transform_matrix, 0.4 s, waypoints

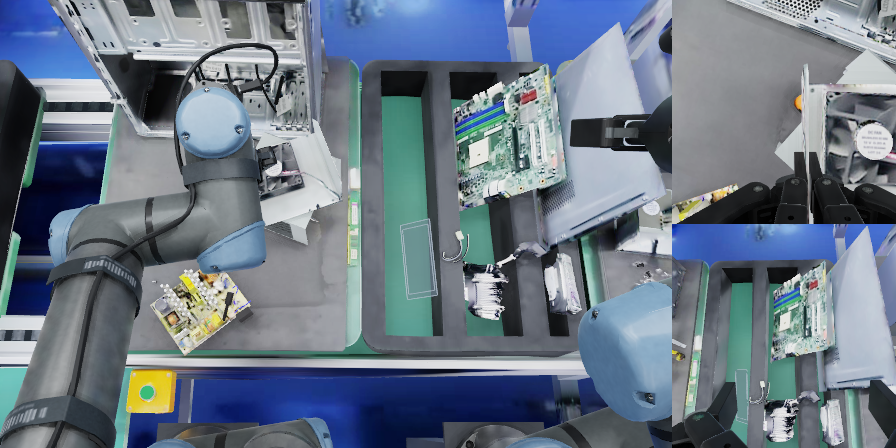R 373 -288 435, 48 1 -88, 0 -100 -2, 88. L 446 177 165, 24 9 -97, 33 -94 0, 3. Camera 73 22 985, 34 0 -94, 0 -100 0
right matrix: 0.879 0.000 0.478 0.373 -0.008 -1.000 0.014 -0.288 0.478 -0.016 -0.878 0.435; gripper: 0.088
left matrix: 0.913 0.331 0.237 0.446 0.319 -0.944 0.087 0.177 0.253 -0.004 -0.967 0.165; gripper: 0.003

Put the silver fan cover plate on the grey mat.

left matrix: 0.963 0.144 0.229 0.475 0.140 -0.990 0.034 0.321 0.232 0.000 -0.973 0.226; gripper: 0.000
